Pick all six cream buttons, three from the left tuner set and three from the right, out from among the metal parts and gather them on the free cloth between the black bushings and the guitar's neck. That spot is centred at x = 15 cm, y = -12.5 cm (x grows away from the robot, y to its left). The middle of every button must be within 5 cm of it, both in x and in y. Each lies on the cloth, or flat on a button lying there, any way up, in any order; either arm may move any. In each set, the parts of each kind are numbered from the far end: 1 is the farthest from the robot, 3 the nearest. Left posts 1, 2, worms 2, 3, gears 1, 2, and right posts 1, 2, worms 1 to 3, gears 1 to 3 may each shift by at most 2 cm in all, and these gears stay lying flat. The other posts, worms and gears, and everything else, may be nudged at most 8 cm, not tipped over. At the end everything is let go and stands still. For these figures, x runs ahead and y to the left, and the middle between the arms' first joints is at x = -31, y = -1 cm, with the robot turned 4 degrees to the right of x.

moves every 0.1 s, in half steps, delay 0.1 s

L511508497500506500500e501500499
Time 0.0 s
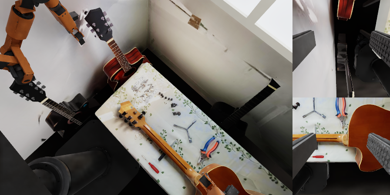C576 R560668215516597519571502430072e531650158 L424678361501600501572500430072e381647324

L537528489500520500500e506502494
L571556472499538501500e510504490
L597582453499552501500e517504486
L608602433499564501500e520506480
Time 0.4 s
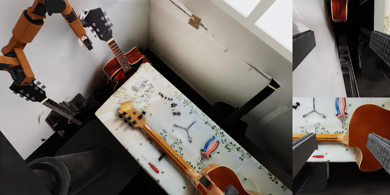C576 R560668215516597519571502429072e531650158 L436687358501600501554501416072e382648323

L610616412499570501500e523506478
L600624396499572501500e524506476
L582624389499572501500e523504475
L562616392500566500500e520504475
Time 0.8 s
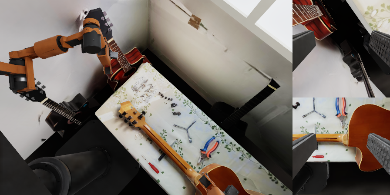C576 R560668215516597519571502429072e531650158 L459713338500600500502500400072e387649319

L545598406500554500500e516504479
L528574428500540500500e513502485
L513542456499524499500e504502490
L503516483499508499500e499502496
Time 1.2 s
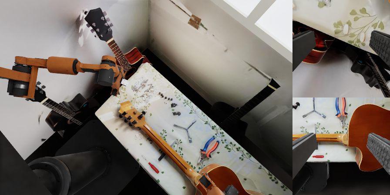C576 R560668215516597519571502429072e531650158 L467732320500600501464501407072e391649314

L499504499
hold
hold
hold
L500502500500500500460
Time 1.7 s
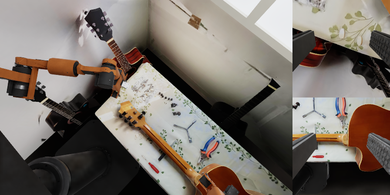C576 R560668215516597519571502429072e531650158 L468733318501600500462500408072e391650314

L499504501500500500460
L499504501500500500466
L499506499500500500485
L499506501
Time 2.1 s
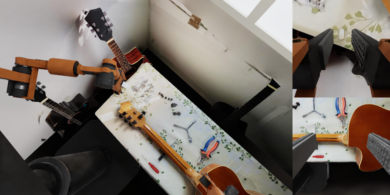C576 R560668215516597519571502429072e531650158 L468733318501600500462500408025e391650314

L499504501
L500504500
hold
hold
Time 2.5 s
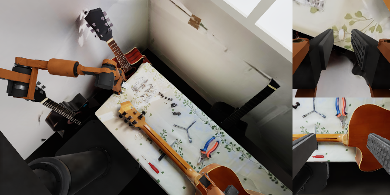C576 R560668215516597519571502429072e531650158 L468734318501600500462500407026e390650314

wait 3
L499502501
L499504501
L500506500
L499506499
L497504500
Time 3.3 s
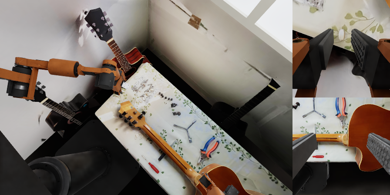C576 R560668215516597519571502429072e531650158 L468735318501600500462500408026e390650314

L499504501
L500506500
L500506500
L499504501
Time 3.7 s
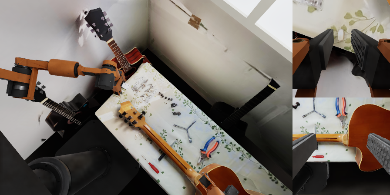C576 R560668215516597519571502429072e531650158 L468736318501600500462500408026e390650314

hold
L500504500
L500506500
L500504500
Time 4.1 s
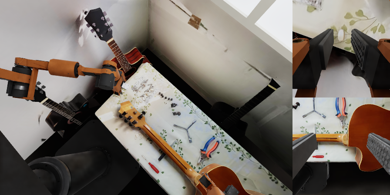C576 R560668215516597519571502429072e531650158 L468737318501600500462500408026e390650314

L500504500
L500504500
L500504500
L499506499
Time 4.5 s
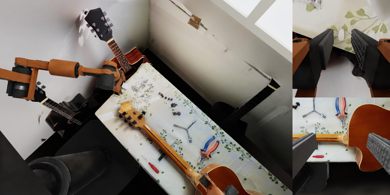C576 R560668215516597519571502429072e531650158 L467738318501600500462500408026e390650314

L497506500
L500504500
L500504500
L500504500
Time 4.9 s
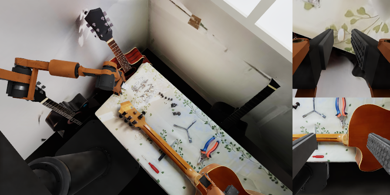C576 R560668215516597519571502429072e531650158 L467739318500600500462500408026e390650313

L500504500
L500504500
L500504500
L499506501
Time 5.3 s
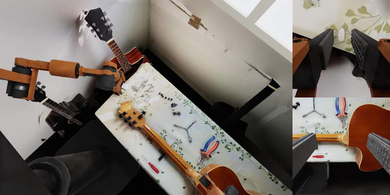C576 R560668215516597519571502429072e531650158 L467740319500600500462500408026e390650313

L500506500
hold
L500504500
L500504500
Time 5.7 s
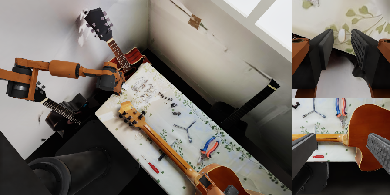C576 R560668215516597519571502429072e531650158 L467741319500600500462500408026e390650313

L500504500
L500504500
L500504500
L500506500
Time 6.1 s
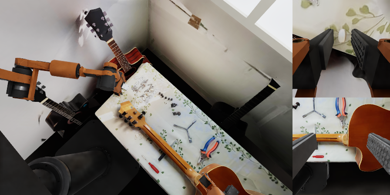C576 R560668215516597519571502429072e531650158 L467742319500600500462500408026e390650313

L500506500
L500500500
L500500500
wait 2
L500500500500500500495
L500502500500500500495
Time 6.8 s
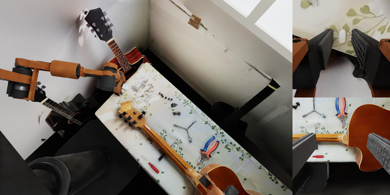C576 R560668215516597519571502429072e531650158 L467742319500600500462500408026e391650313

L500502500500500500493
L500500500500500500493
L500498500500500500493
L500500500500500500493
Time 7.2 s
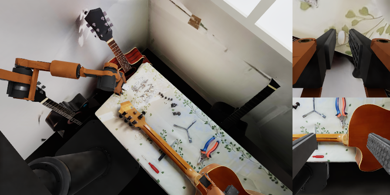C576 R560668215516597519571502429072e531650158 L467742318500600500462500408017e391650313

L500502500500500500494
L500502500500500500495
L500500500500500500495
L500500500500500500495
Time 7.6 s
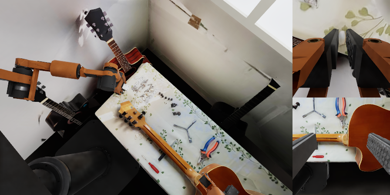C576 R560668215516597519571502429072e531650158 L468742318500600500462500408010e391650313

L500500500500500500495
L500492500500500500506
L500482500
L499448499
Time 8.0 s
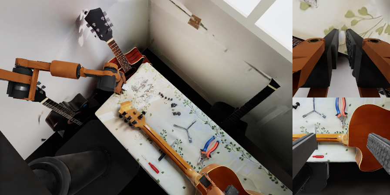C576 R560668215516597519571502429072e531650158 L468741318500600500461500408010e391650313

L500416500
L501448501
L500488500
hold
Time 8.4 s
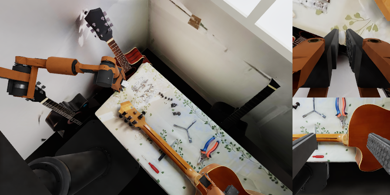C576 R560668215516597519571502429072e531650158 L468729318501600500462500408010e391649315

hold
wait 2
L510504496500498497500e503500497
L537514483499494493500e513498490
L574522467497492486500e530494482
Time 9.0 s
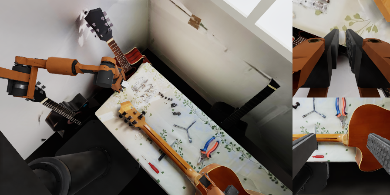C576 R560668215516597519571502429072e531650158 L469730318502600500463500407010e392649314

L602526450497490480500e541490474
L622526439497486475500e550486468
L634520431495486472500e554482464
L634514428495488472500e558478462
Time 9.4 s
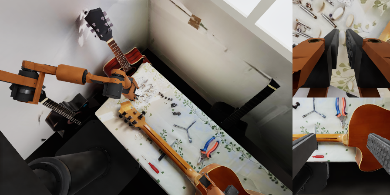C576 R560668215516597519571502429072e531650158 L492737307518598498473503404010e400647308

L628506425493490473500e556476462
L614498428492492474500e550476465
L595492437492494477500e540478469
L570490451495496483500e529484478
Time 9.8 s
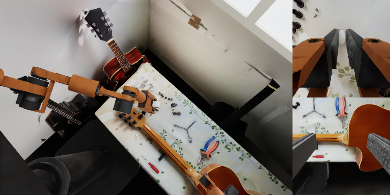C576 R560668215516597519571502429072e531650158 L518738291537593495482502402010e411642301

L541492471497498489500e516490487
L514496489e504498496
hold
hold
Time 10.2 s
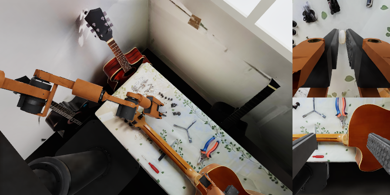C576 R560668215516597519571502429072e531650158 L525736286544590494483502402010e415640298

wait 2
L500502500
L500504500
L500504500
L500504500
L500504500
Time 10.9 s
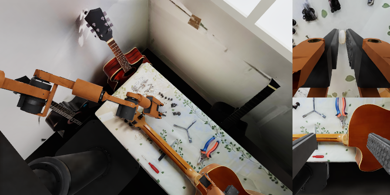C576 R560668215516597519571502429072e531650158 L525737286544590494483502401010e415640298

L500506500
L500506500
L500504500
L501504499
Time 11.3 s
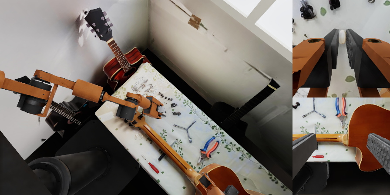C576 R560668215516597519571502429072e531650158 L525739286543590494483502402010e415640298

L501504499
L500504500
L500504500
L500504500
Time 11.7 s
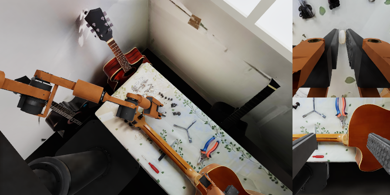C576 R560668215516597519571502429072e531650158 L525739286543590494483502402010e416640297

L500504500
L500504500
L500504500
L500504500
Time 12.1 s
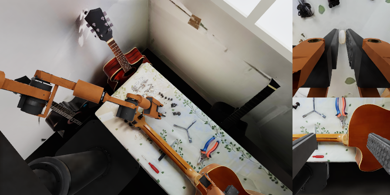C576 R560668215516597519571502429072e531650158 L525740286543590494483502402010e416640297

L501504501
L500504500
L500500500
hold
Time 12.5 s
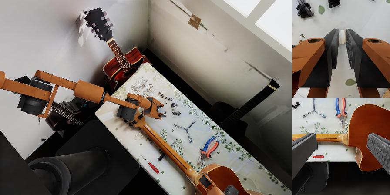C576 R560668215516597519571502429072e531650158 L525741286544590494483502402010e416639297

hold
hold
L500500500500500500514
L500500500500500500509
L500500500500500500506
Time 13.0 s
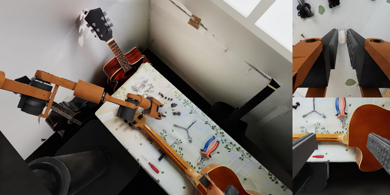C576 R560668215516597519571502429072e531650158 L525741286544590494483502402016e416639297

hold
hold
hold
L500492500
L500482500
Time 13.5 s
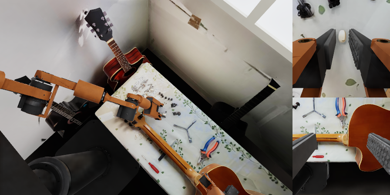C576 R560668215516597519571502429072e531650158 L525740286544590494483502402019e416639297

L500448500500500500505
L500416500500500500505
L497450500
L496492501e496504493
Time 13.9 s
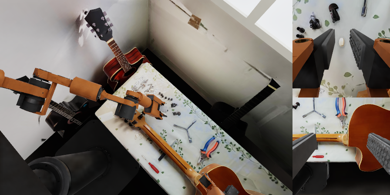C576 R560668215516597519571502429072e531650158 L527727285545589494482502402022e413641299

Le499504490
hold
hold
hold
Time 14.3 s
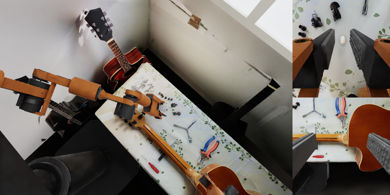C576 R560668215516597519571502429072e531650158 L525728286544590494483502402022e412642299

L493502504500500503500e497502500
L469506517501500507500e486508506
L435510530506502514500e469520511
L405514543505504520500e456526515
L381512553505504526500e446530519
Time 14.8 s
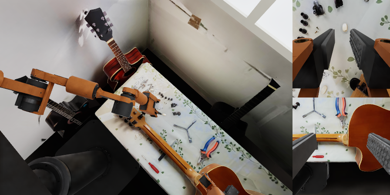C576 R560668215516597519571502429072e531650158 L516729290537593496481503402022e408644301

L364506558505506528500e440528522
L354500559505508528500e435528522
L351492556505506528500e435526519
L358486549504506527500e440522516
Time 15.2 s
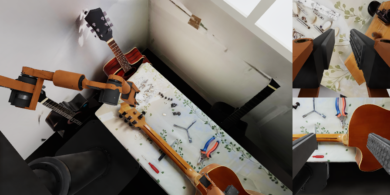C576 R560668215516597519571502429072e531650158 L486729302517599499475503403022e396650305

L377484543503506523500e448516515
L405486532503506517500e460512511
L443490516501504510500e477506505
L479496507e491502503
